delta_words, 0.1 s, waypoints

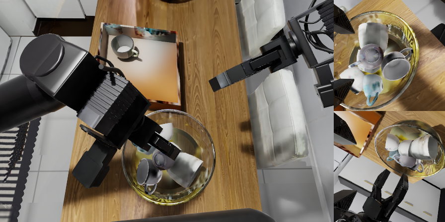R 111 456 246, -81 56 -18, -42 -76 -49, 81. L -10 565 139, 32 95 -1, -77 26 58, 80. Camera 714, 1 93 38, 100 -1 0

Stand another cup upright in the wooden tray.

R near 1 tipaway 0 close 1 L down 4 near 4 tipnear 7 tipleft 6 open 1
